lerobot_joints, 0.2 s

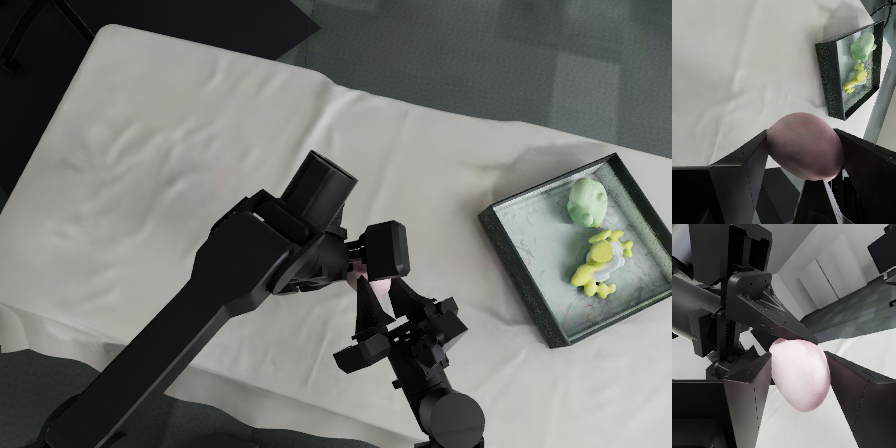R joints 24 110 37 79 -15 37, 416 -17 227, 77 63 10, 56 -60 -58, 41. L joints -23 118 110 -57 21 -45, 428 3 221, 23 -48 -85, 23 -81 53, 52. Camera 269 -3 844, 32 8 -94, 25 -97 0
{"right_j1.pos": 23.6, "right_j2.pos": 110.0, "right_j3.pos": 37.4, "right_j4.pos": 78.7, "right_j5.pos": -15.2, "right_j6.pos": 37.1, "right_grip.pos": 47, "left_j1.pos": -22.6, "left_j2.pos": 117.6, "left_j3.pos": 109.7, "left_j4.pos": -57.0, "left_j5.pos": 20.9, "left_j6.pos": -44.9, "left_grip.pos": 61}

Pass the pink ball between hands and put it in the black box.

{"right_j1.pos": 23.6, "right_j2.pos": 110.1, "right_j3.pos": 37.4, "right_j4.pos": 78.9, "right_j5.pos": -15.2, "right_j6.pos": 37.1, "right_grip.pos": 0, "left_j1.pos": -22.6, "left_j2.pos": 117.6, "left_j3.pos": 109.7, "left_j4.pos": -56.9, "left_j5.pos": 20.9, "left_j6.pos": -44.9, "left_grip.pos": 14}
